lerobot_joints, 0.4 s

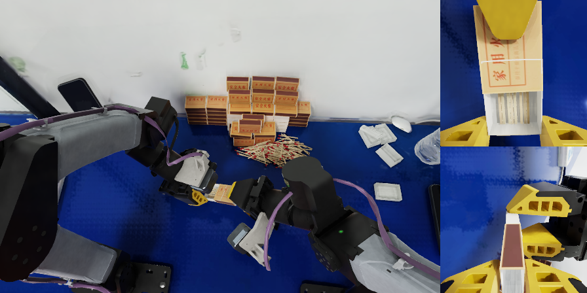R joints 39 64 16 11 -29 -109, 175 13 81, 24 82 -52, 16 50 85, 14. L joints -10 94 45 -50 46 101, 193 75 48, -23 -70 -68, -95 30 1, 32. Camera 18 -7 630, 44 10 -89, 11 -99 -6
{"right_j1.pos": 38.5, "right_j2.pos": 63.7, "right_j3.pos": 16.3, "right_j4.pos": 10.8, "right_j5.pos": -29.3, "right_j6.pos": -109.2, "right_grip.pos": 15, "left_j1.pos": -9.9, "left_j2.pos": 93.6, "left_j3.pos": 45.4, "left_j4.pos": -50.2, "left_j5.pos": 46.4, "left_j6.pos": 100.8, "left_grip.pos": 35}

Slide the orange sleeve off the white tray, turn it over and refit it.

{"right_j1.pos": 38.6, "right_j2.pos": 63.7, "right_j3.pos": 16.4, "right_j4.pos": 11.9, "right_j5.pos": -29.3, "right_j6.pos": -109.1, "right_grip.pos": 10, "left_j1.pos": -9.9, "left_j2.pos": 93.3, "left_j3.pos": 47.0, "left_j4.pos": -51.8, "left_j5.pos": 44.8, "left_j6.pos": 100.4, "left_grip.pos": 30}
